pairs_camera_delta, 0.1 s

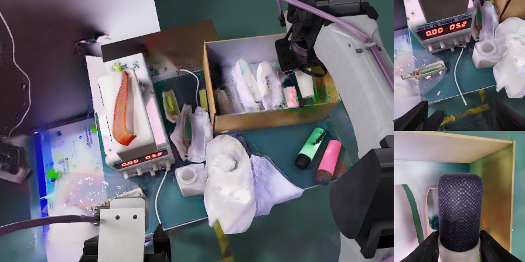R 231 -159 617, 27 -2 96, 94 -21 -27, 34. L -86 152 414, 1 -30 95, 100 -3 -2, 56. Camera 660, -3 -36 -93

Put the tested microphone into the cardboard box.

R: position x=+24 y=+1 z=+29 rotation rx=-0.8 ry=+3.3 rz=+1.4 grip=-34 | L: position x=-1 y=+1 z=+0 rotation rx=-0.1 ry=+0.0 rz=+0.2 grip=+1
